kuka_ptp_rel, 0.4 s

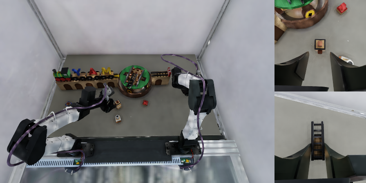R joints 2 107 66 -38 59 71, 356 -418 60, 13 -84 -52, -97 -21 9, 32. L joints -26 67 27 5 25 16, 259 109 93, 48 -71 -51, -82 -57 1, 51. Camera -184 -23 902, 54 -2 -84, -2 -100 2

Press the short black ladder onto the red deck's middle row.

R: PTP_REL {A1 6.98, A2 4.96, A3 23.37, A4 -10.85, A5 -2.16, A6 -7.05}
R: GRIP(17.4)
L: GRIP(51.3)
